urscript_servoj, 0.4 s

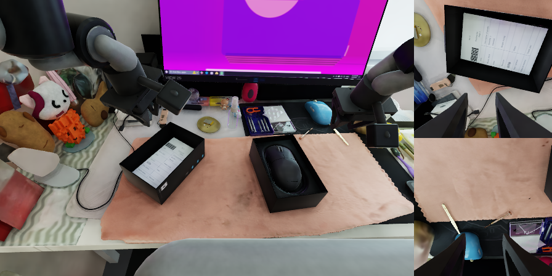R joints -63 81 -54 -118 -40 -54 -57, 428 -263 113, 22 -5 -97, 6 100 -4, 37. L joints -93 82 -82 -131 4 11 -65, 394 182 167, 19 -10 -98, -87 44 -22, 28. Torso joints 440. Base. Camera 64 59 444, 69 0 -72, 0 -100 0
servoj([-1.0936, 1.4204, -0.9363, -2.0595, -0.7014, -0.9505, -1.0002]) # right
rq_move(149) # right
servoj([-1.6209, 1.4387, -1.4382, -2.2799, 0.0632, 0.1981, -1.1324]) # left
rq_move(175) # left
set_torso([0.440])
set_base([0.000, 0.000, 0.0000])

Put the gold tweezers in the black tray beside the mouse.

servoj([-0.9826, 1.4647, -0.8576, -1.9605, -0.9674, -0.9451, -0.7617]) # right
rq_move(186) # right
servoj([-1.7367, 1.8097, -1.5027, -2.3497, 0.0604, -0.0420, -1.3231]) # left
rq_move(172) # left
set_base([0.000, 0.000, 0.0001])
